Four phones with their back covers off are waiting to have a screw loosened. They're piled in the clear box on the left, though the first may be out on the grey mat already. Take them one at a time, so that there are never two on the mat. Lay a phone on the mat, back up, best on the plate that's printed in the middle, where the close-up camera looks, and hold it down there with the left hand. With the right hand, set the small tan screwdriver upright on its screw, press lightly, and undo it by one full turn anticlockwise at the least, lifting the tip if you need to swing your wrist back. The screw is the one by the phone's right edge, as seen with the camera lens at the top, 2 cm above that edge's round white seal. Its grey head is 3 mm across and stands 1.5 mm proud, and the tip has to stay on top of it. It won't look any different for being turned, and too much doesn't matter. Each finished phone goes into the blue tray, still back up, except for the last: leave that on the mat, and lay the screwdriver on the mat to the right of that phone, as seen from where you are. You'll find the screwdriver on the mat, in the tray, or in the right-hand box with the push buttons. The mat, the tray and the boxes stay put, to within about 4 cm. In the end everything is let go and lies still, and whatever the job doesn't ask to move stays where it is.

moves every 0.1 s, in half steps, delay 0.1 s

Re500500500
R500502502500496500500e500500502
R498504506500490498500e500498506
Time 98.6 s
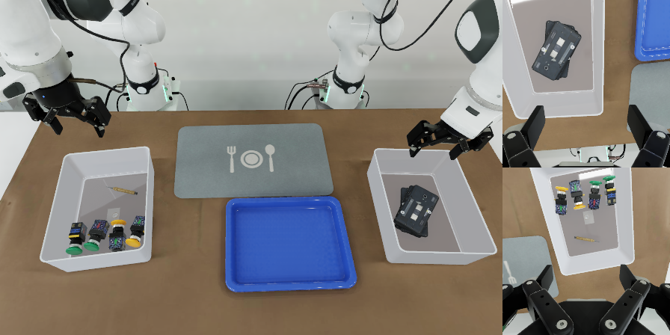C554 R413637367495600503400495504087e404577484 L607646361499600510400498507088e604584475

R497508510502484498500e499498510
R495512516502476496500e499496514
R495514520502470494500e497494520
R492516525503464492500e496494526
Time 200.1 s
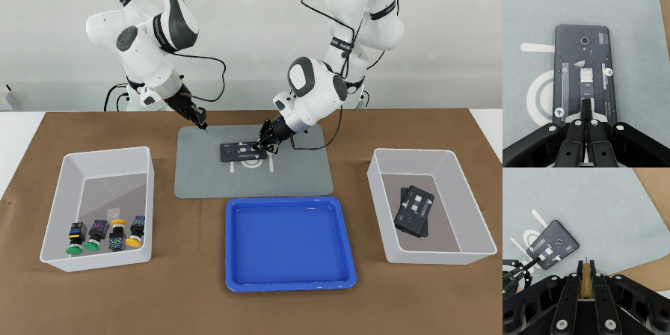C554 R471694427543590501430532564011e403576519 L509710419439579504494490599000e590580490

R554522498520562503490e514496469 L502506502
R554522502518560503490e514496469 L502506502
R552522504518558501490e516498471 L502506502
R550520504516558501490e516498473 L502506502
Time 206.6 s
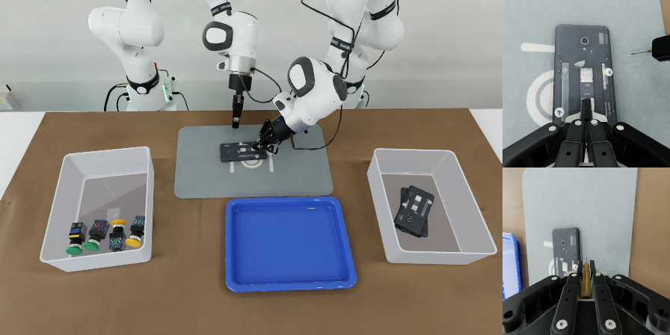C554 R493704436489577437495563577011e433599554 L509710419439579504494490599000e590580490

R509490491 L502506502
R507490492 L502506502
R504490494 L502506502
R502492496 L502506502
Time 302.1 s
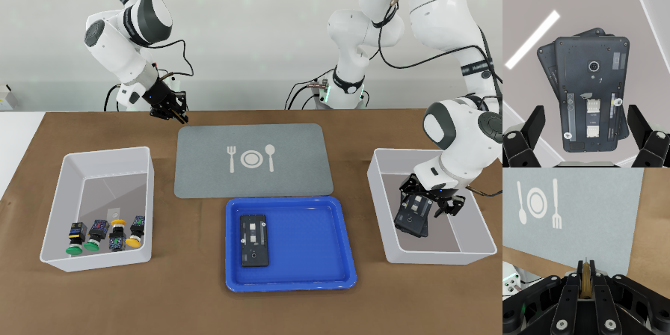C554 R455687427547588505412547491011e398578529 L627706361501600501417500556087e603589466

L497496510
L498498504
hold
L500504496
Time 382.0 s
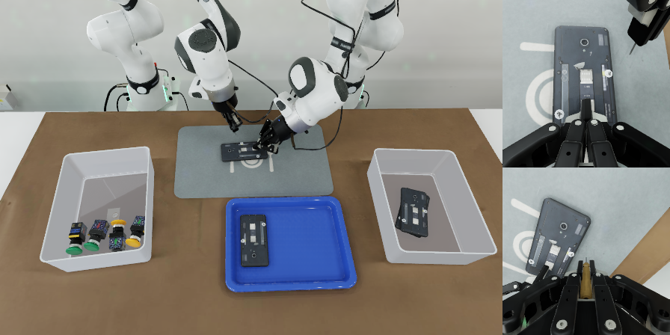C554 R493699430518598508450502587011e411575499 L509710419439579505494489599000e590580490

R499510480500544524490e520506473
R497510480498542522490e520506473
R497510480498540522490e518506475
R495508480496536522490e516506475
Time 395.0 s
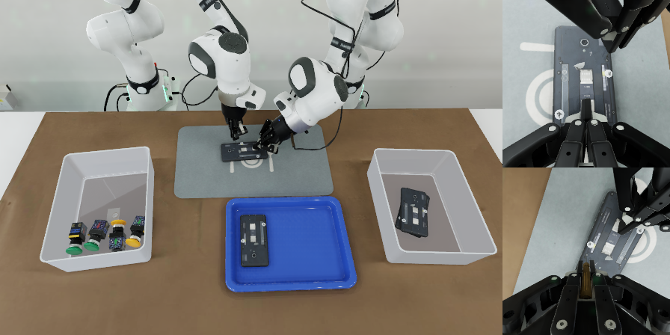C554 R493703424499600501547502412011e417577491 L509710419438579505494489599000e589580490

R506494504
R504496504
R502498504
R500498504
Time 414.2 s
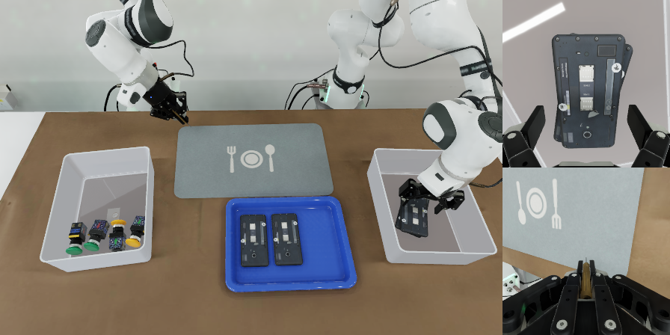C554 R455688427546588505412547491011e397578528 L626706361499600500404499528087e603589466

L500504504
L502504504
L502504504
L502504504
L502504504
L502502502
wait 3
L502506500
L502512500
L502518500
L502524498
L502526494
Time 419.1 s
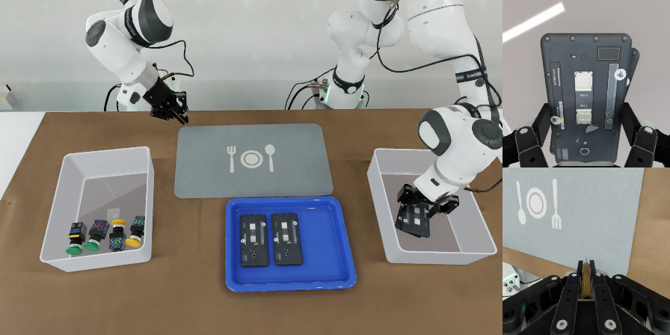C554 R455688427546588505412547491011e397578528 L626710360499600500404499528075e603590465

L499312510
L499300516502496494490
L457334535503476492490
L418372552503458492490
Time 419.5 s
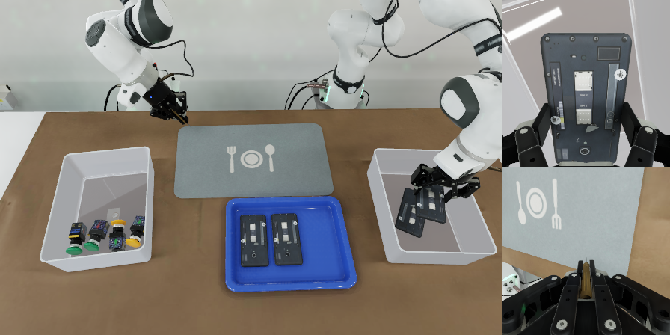C554 R455688427546588505412547491011e397578528 L624681360496600499404497527075e604584475

L375432569505440492490
L350476581505432492490
L341506592505428492490
L342516599505426492490
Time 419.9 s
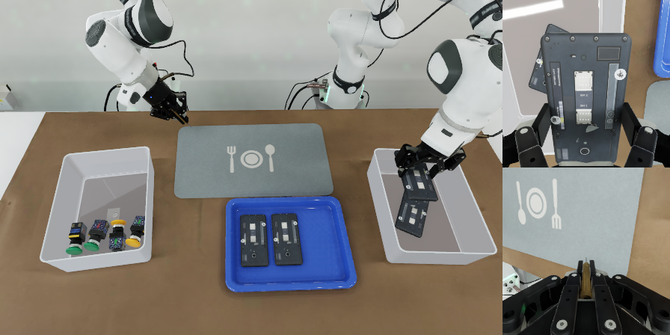C554 R455688427546588505412547491011e397578528 L603672368497600500400497495075e603580486

L346514597501424492490
L353510595499424492490
L355512591496424494490
L357516590496424494490
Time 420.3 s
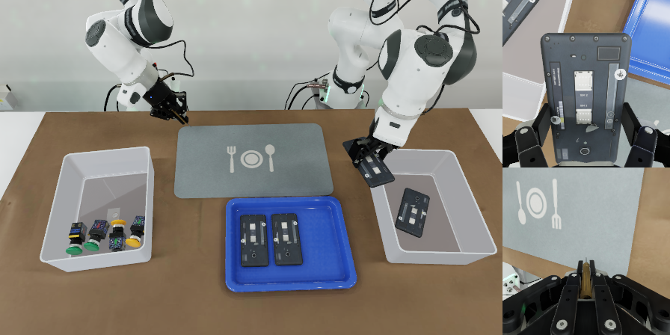C554 R455688427546588505412547491011e397578528 L576674381497600502409498458075e602578493

L359528588496424494490
L359538584497424492490
L362552580497426492490
L364560578497428492490
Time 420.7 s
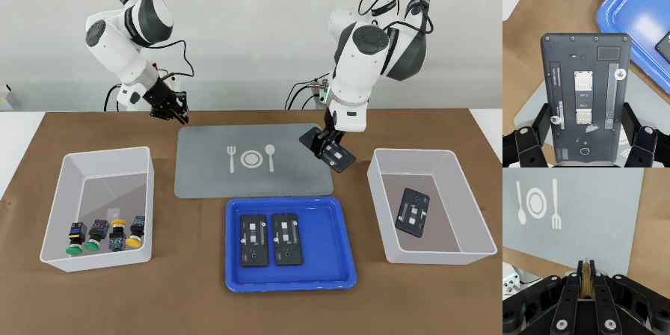C554 R455688427546588505412547491011e397578528 L552679393497600502432500427075e599577497

L366568572497428492490
L365574568496428494490
L363578562496428494490
L359580560496430494490
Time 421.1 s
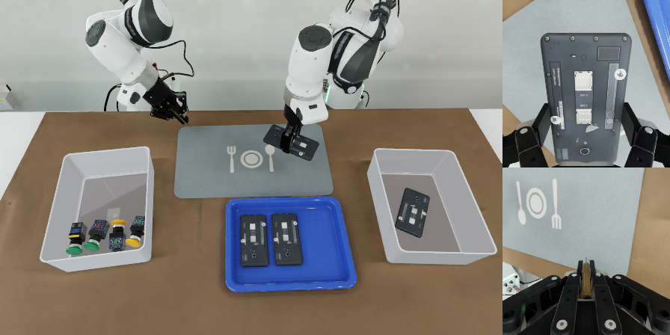C554 R455688427546588505412547491011e397578528 L529687405497600502463500407075e594578496

L357580560498430494490
L355580557498430494490
L377584541496440494490
L398588526496452494490
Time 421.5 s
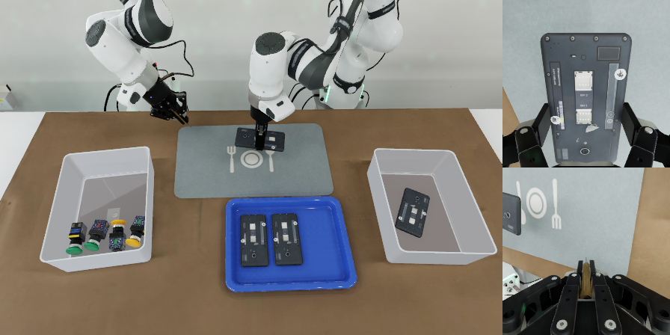C554 R455688427546588505412547491011e397578528 L508699417497600502497502400075e586580491

L437580505496470494490
L469570492496482494490
L489544483494492496490
L497522482494494496490
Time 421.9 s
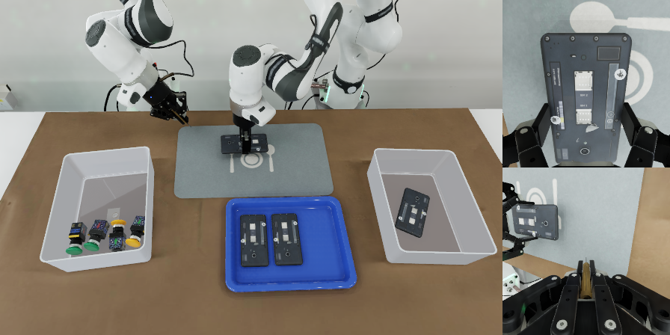C554 R455688427546588505412547491011e397578528 L500710420498600503509503400075e580584486

L499506484494496496490
L501498486494498496490
L501498486494498496490
L503500488494498496490
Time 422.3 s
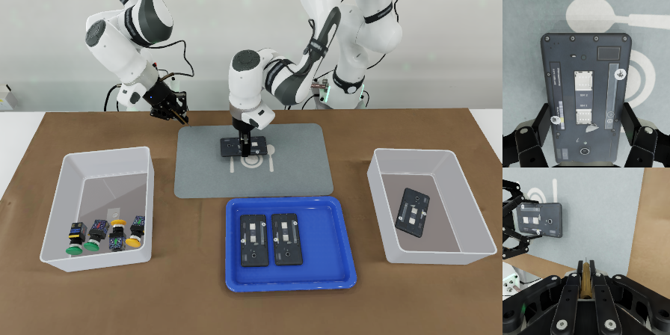C554 R455688427546588505412547491011e397578528 L500711419498600502509502400075e579584485

L501500492496498496490
L500502496
hold
L498504500
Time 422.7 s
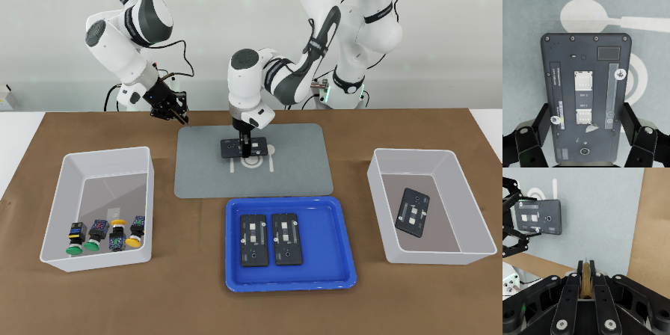C554 R455688427546588505412547491011e397578528 L501710418499600500510500401075e579585485

hold
hold
hold
hold
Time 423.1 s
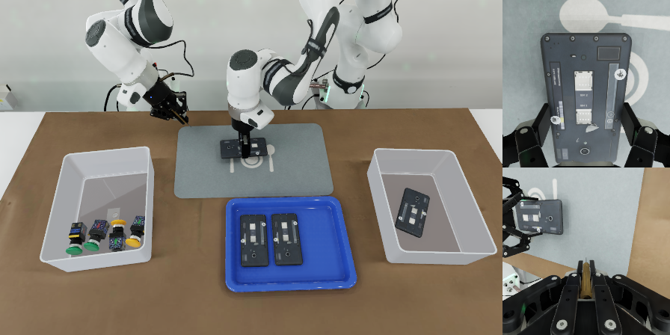C554 R455688427546588505412547491011e397578528 L500711418500600500510500401075e578585484

hold
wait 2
L502508502
L502518502
L502524502
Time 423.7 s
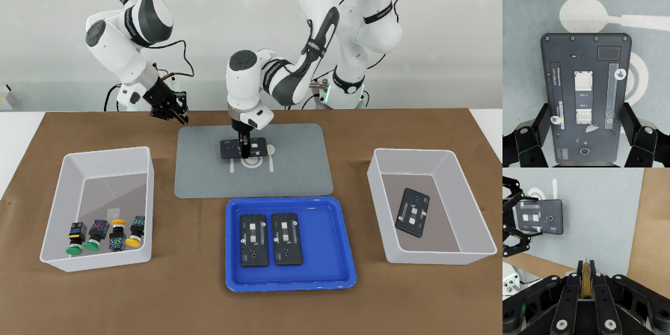C554 R455688427546588505412547491011e397578528 L500711418500600501510500401075e578585484

L500528502
L498524500
L496520498
L496514498
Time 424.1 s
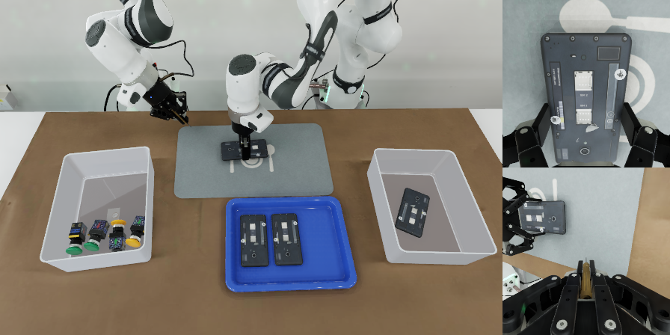C554 R455688427546588505412547491011e397578528 L501714418501600502510501401075e577586483

L496508498
L496504498496500504514
L496504498496500504513
L498506498498500504513
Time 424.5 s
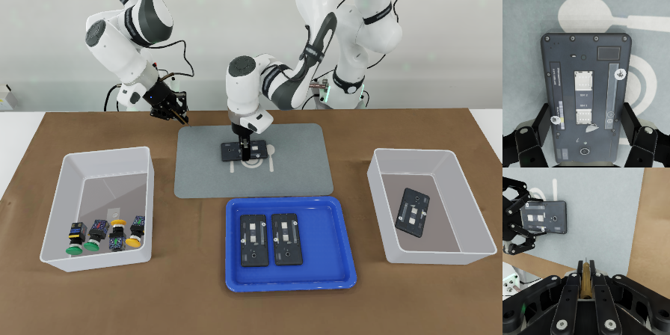C554 R455688427546588505412547491011e397578528 L500715418501600501510501400078e576586483

L500506500498500502507
L504506502
L506506504
L506504504
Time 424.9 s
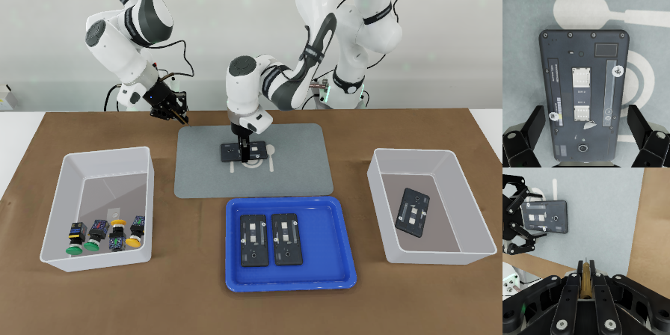C554 R455688427546588505412547491011e397578528 L500715417500600500510500400087e576586482

L504502504
hold
hold
L500496500
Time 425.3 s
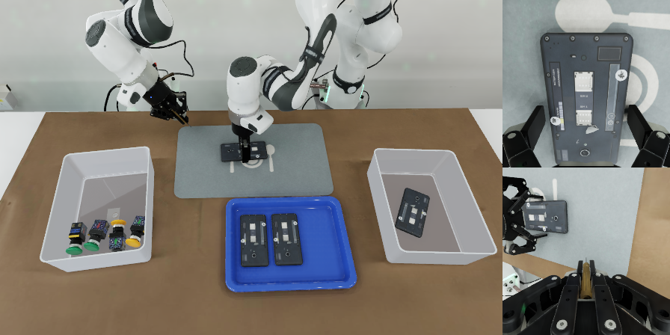C554 R455688427546588505412547491011e397578528 L500716418500600500510500400087e576586482

L500496500
L500496500
L500496500
L500496500
L500496500
L500496500
L500496500
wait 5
L502480500
L502458500
L506446500498526504500
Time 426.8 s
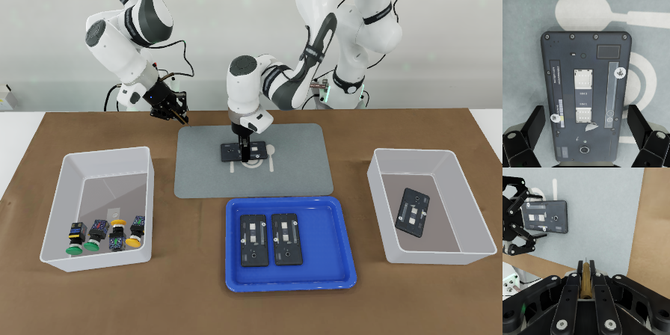C554 R455688427546588505412547491011e397578528 L500714418500600499510499400087e577585484

L508438503493550508500
L512456503489588515460
L519478509487606519460
L519496509489590517460
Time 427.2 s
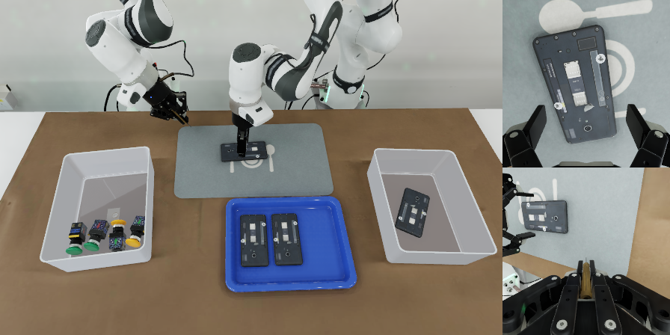C554 R455688427546588505412547491011e397578528 L500706417494600494476493403068e581583487

L519506513491590517460
L513506511493570516460
L507502511493578518460
L507500509493564516473
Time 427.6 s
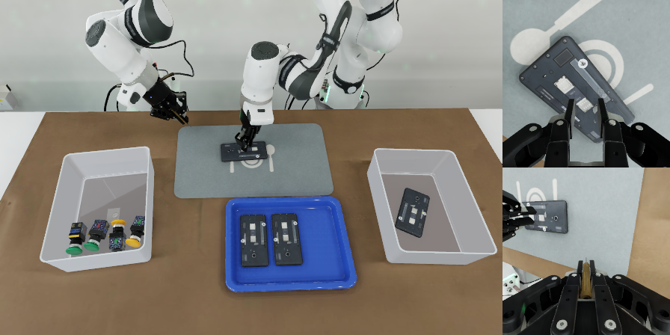C554 R455688427546588505412547491011e397578528 L502707417486599494443487419020e584581490

L507500509491574517488
L508498507491564515500
L510498507491574517500
L510498505491566515500
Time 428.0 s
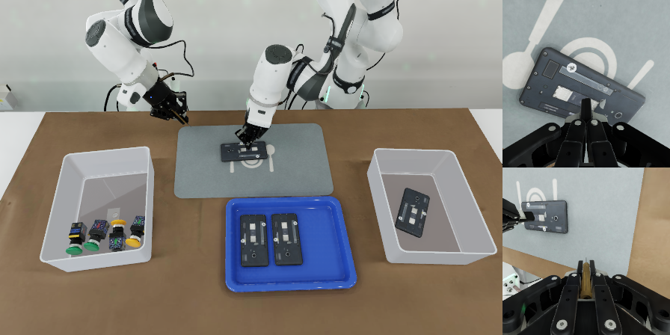C554 R455688427546588505412547491011e397578528 L503708418477597496417479448000e586580491

L510496505487576517500
L508496503485566515500
L508496505481574517500
L506496504483562515500
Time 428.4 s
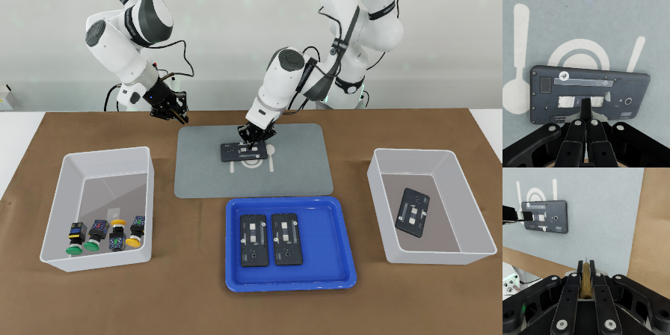C554 R455688427546588505412547491011e397578528 L505708418471596500407472478000e587580491

L506492504475570518500
L506492502475560516500
L508490503466566520500
L508490503469558516500
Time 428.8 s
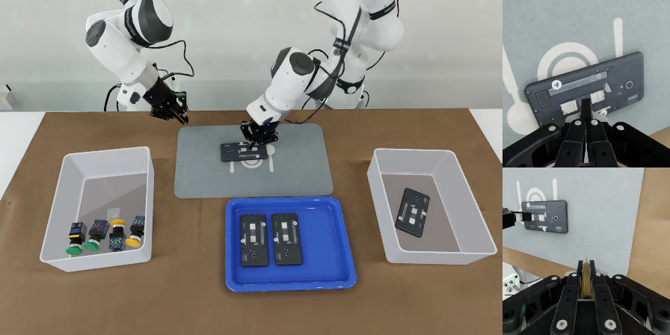C554 R455688427546588505412547491011e397578528 L505707418464593500407465514000e588580492

L510488503465566517500
L510488503467558516500
L510488503464566519500
L510488501467558518500
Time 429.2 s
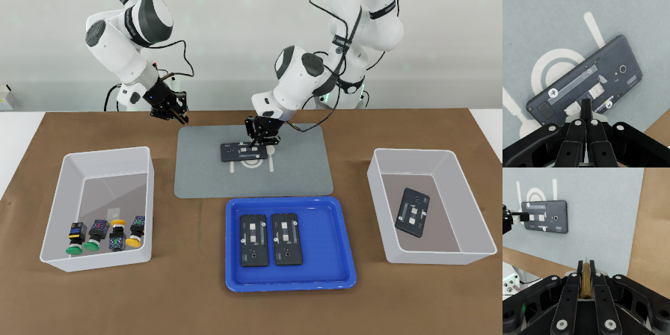C554 R455688427546588505412547491011e397578528 L506707418457590498420463548000e589579494

L510488501462568519500
L508488503467560516500
L508486505464570519500
L506486504471558518500
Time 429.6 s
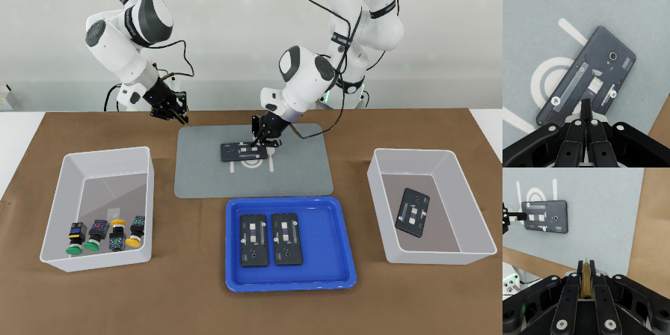C554 R455688427546588505412547491011e397578528 L508706419449586498447471580000e590579494

L506484502466566520500
L508482503462574521500
L506492502466564522500
L502502500475550518500
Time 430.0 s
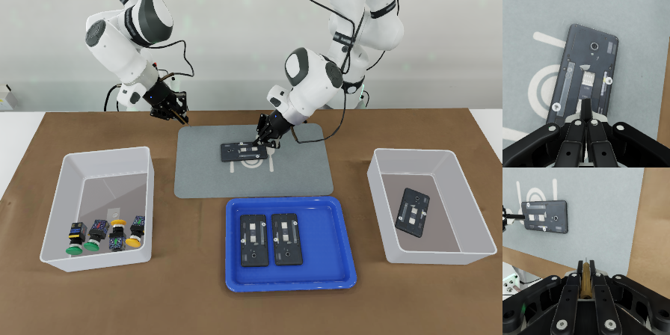C554 R455688427546588505412547491011e397578528 L509706419443582503481483597000e591578494

L498512498485528515500
L494522498491514509500
L490524497495506508500
L490522495497502508500
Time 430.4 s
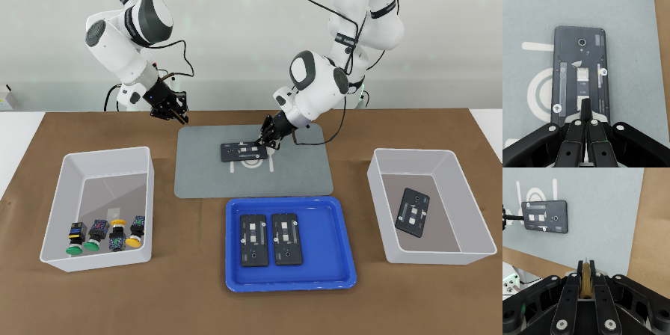C554 R455688427546588505412547491011e397578528 L510707420441581505492489599000e591579493

L491520491500502506500
L491518489498500506500
L489518489
L489516487498500506500
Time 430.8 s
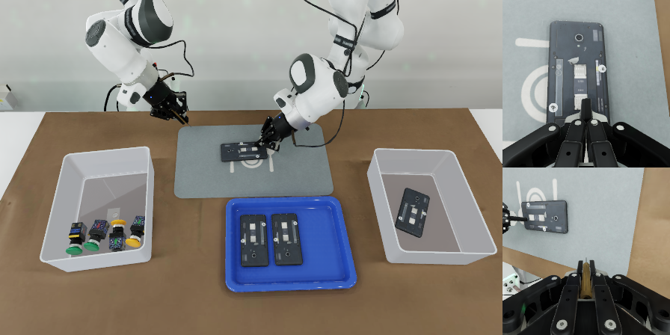C554 R455688427546588505412547491011e397578528 L511709421441580506494488599000e591579492

L489514487
L489512487
L489508485498498506500
L489508485498498506500
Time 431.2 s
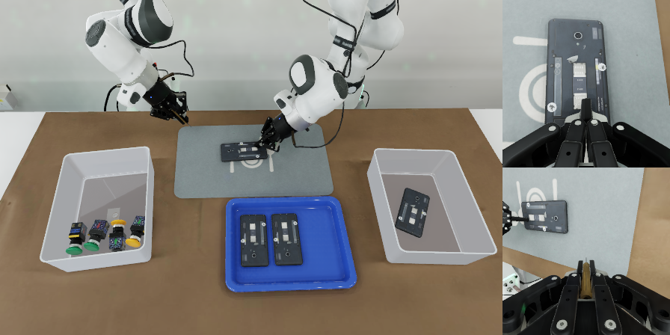C554 R455688427546588505412547491011e397578528 L511710421441580506494488599000e590579491

L489508485498498506500
L489508485
L489508487
L491508487
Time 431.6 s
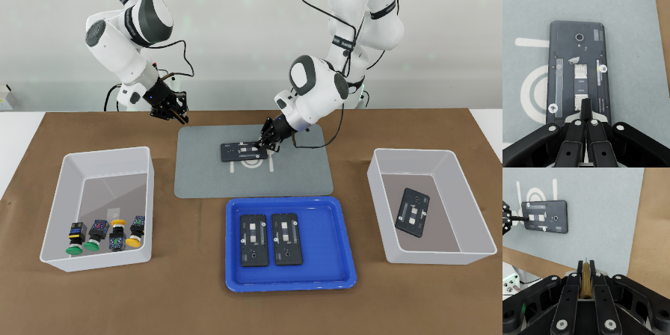C554 R455688427546588505412547491011e397578528 L510710420439579505493489599000e590579491

L493508491
L496508494
L498508498
L502508502
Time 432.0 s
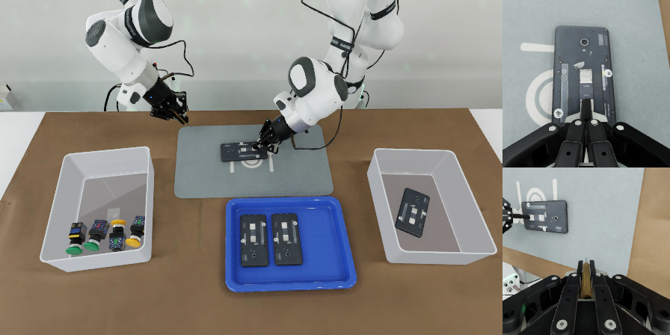C554 R455688427546588505412547491011e397578528 L509710419438578504493489599000e590580490

L502508502
L504508504
L504508504
L504508504
L504508504
L504508504
L504508504
Re500500500 L504508504
R500500500502502500490e500500498 L504508504
R502500500504506502490e500498494 L504508504
R504502498508510505490e503498492 L504508504
R506504498510514507490e505496486 L504508504
R508506497513518511490e505494480 L504508504
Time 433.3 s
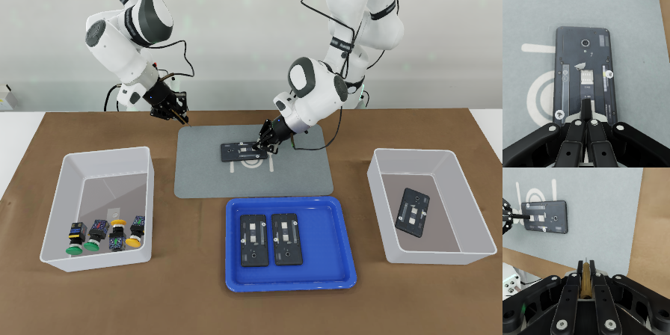C554 R455688427546588505412547493011e397578528 L509710419438578504493489599000e590580490

R513508493515520513490e508492475 L504508504
R513510491517522517490e510490467 L504508504
R513512487519524519490e511490461 L504508504
R513516487518528521490e513488455 L504508504
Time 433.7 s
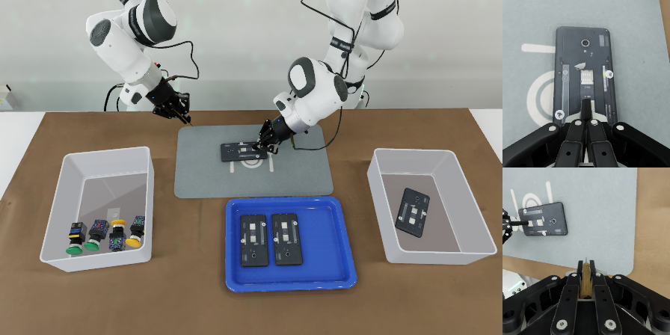C554 R457688428543590506410543507011e398577527 L509710419438578504493489599000e590580490

R515516485518530523490e514488453 L504508504
R517518483518534525490e516488451 L504508504
R521518482518536525490e518490449 L504508504
R524518480516538527490e518490445 L504508504
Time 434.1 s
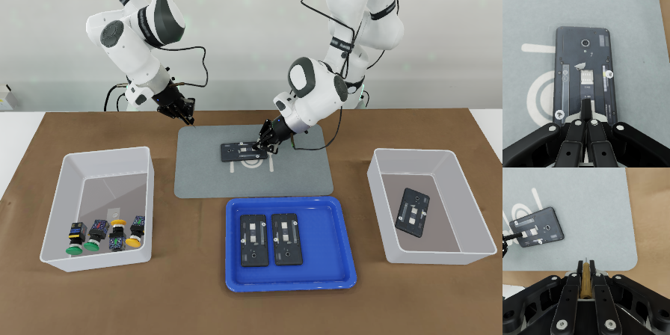C554 R460689428537593509409533526011e399576523 L509710419438578504493489599000e590580490

R526520478516540527490e520490443 L504508504
R528520476514540527490e520490441 L504508504
R532522474512542527490e522492441 L504508504
R534522474510544527490e522494441 L504508504
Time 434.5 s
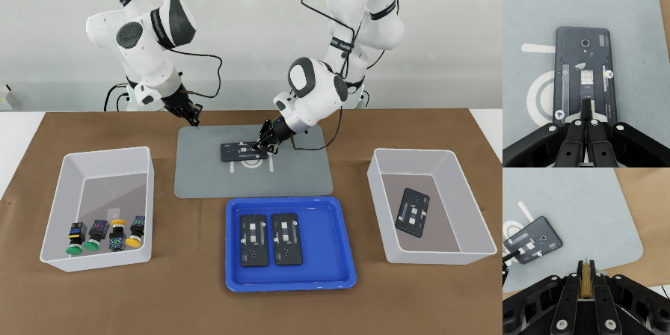C554 R463691427528595511414520547011e401575517 L509710419438578504493489599000e590580490

R536522475508544527490e524494442 L504508504
R540522475506546527490e524496442 L504508504
R542522475504546526490e526496442 L504508504
R544522475502546524490e526498442 L504508504
